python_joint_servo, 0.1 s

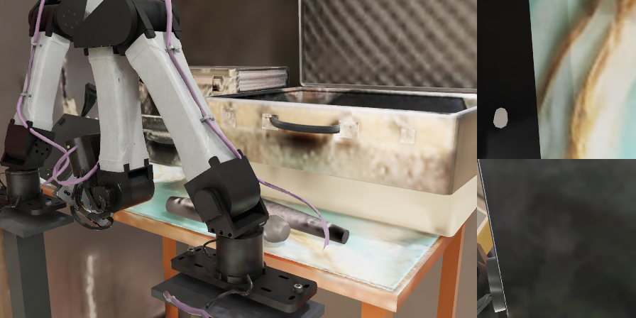R joints 92 123 31 74 27 52, 59 154 39, 42 86 -28, 57 -49 -66, 58. L joints 7 110 90 -89 -29 -65, 278 390 148, -34 44 -83, 83 -28 -49, 88. Camera -444 -614 309, 77 59 -22, 61 -79 0
right.servo_j([1.610, 2.149, 0.535, 1.294, 0.474, 0.911])
right.gripper.move(0.058)
left.servo_j([0.118, 1.917, 1.577, -1.557, -0.500, -1.129])
left.gripper.move(0.088)

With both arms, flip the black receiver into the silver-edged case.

right.servo_j([1.604, 2.147, 0.532, 1.295, 0.491, 0.924])
right.gripper.move(0.048)
left.servo_j([0.132, 1.856, 1.596, -1.604, -0.490, -1.113])
left.gripper.move(0.089)
